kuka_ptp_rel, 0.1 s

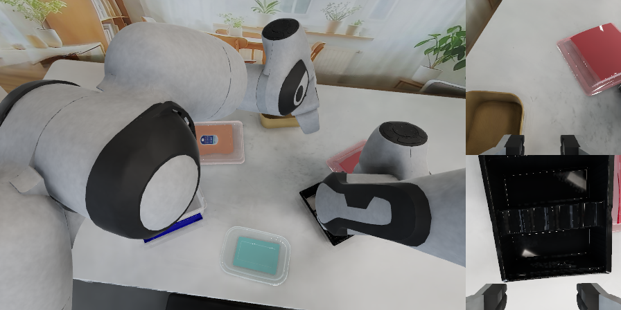R joints 1 5 -4 -151 -9 147 20, 394 -249 105, -16 -9 -98, 50 -87 0, 54. L joints -9 42 -19 -94 -8 148 103, 660 -115 141, 12 -36 -93, -96 -29 -1, 27. Camera 137 2 768, 49 7 -87, 16 -99 1

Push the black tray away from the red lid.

R: PTP_REL {A1 -0.03, A2 0.81, A3 -0.02, A4 0.36, A5 0.07, A6 0.24, A7 -0.47}
R: GRIP(54.4)
L: PTP_REL {A1 0.07, A2 -0.28, A3 -0.06, A4 -0.33, A5 -0.07, A6 0.05, A7 0.03}
L: GRIP(27.1)
